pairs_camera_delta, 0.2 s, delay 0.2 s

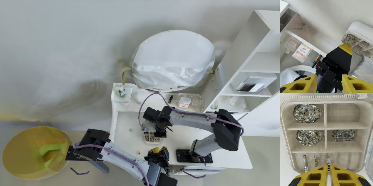R 105 237 866, -6 56 83, 4 -83 56, 3. L 104 283 739, 35 -36 87, -84 28 45, 30. Camera 896, 3 -57 -82

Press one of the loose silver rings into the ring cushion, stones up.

R: position x=+3 y=+9 z=+9 rotation rx=-1.6 ry=+2.5 rz=-1.4 grip=-3 | L: position x=+0 y=+0 z=+0 grip=+1
